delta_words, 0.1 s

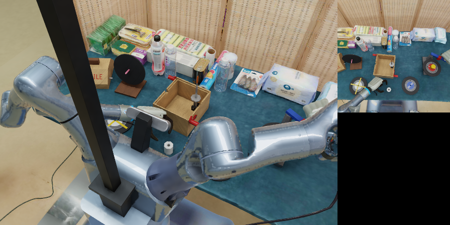R 516 804 625, 15 99 1, -3 -1 100, 20, tips -16 98 112, -35 115 139, -40 79 99, -55 78 85, -68 79 71. L -23 897 658, 43 71 -56, 80 0 60, 51, tips -4 91 127, 12 130 149, 17 79 86, 33 80 75, 51 81 70. Camera 963, 0 76 65, 100 0 0

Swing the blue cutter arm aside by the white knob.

R right 17 down 1 away 10 tipnear 1 tipright 1 close 5i500500500 L right 0 tipaway 0 open 7t500500500i500500500
